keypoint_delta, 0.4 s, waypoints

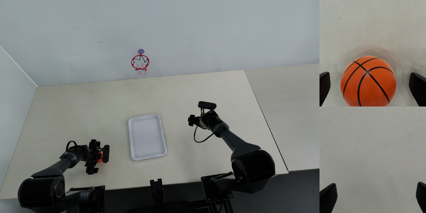R 210 854 438, 9 92 39, 98 0 -21, 99. L -340 948 289, 0 98 20, 2 20 -98, 99. Camera 976, -1 84 54, 100 2 0

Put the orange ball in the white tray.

R500500500496500501505500500 L500500500500489552502511447
